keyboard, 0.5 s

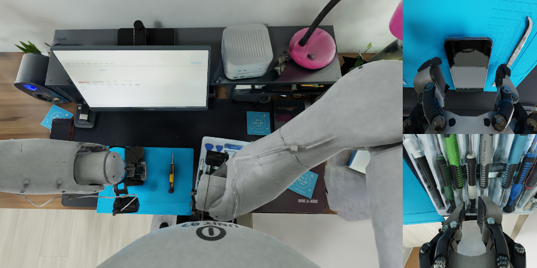R 33 728 -27, 0 100 0, 99 0 -16, 19. L -250 738 41, 0 100 1, -100 0 -8, 80. Camera 757, -2 97 23, 100 2 0

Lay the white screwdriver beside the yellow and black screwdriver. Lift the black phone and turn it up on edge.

R> f8 x1 L> d1 f8 s1
